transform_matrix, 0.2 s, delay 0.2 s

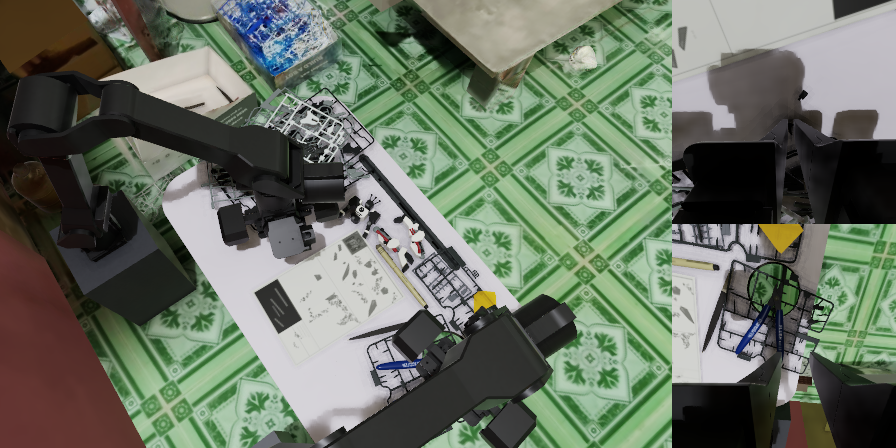R 302 -282 109, -1 -3 -100, 12 -99 2, 25. L 260 78 13, -1 1 -100, -94 34 1, 4. Camera 141 -242 832, 22 31 -92, 81 -59 0
right matrix: 0.992 0.124 -0.010 0.302 0.124 -0.992 -0.026 -0.282 -0.013 0.025 -1.000 0.109; gripper: 0.025
left matrix: -0.343 -0.939 -0.008 0.260 -0.939 0.343 0.008 0.078 -0.005 0.010 -1.000 0.013; gripper: 0.004

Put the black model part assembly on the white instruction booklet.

right matrix: 0.992 0.123 -0.010 0.302 0.123 -0.992 -0.027 -0.282 -0.013 0.026 -1.000 0.109
left matrix: -0.343 -0.939 -0.005 0.261 -0.939 0.343 0.008 0.076 -0.006 0.008 -1.000 0.029; gripper: 0.000
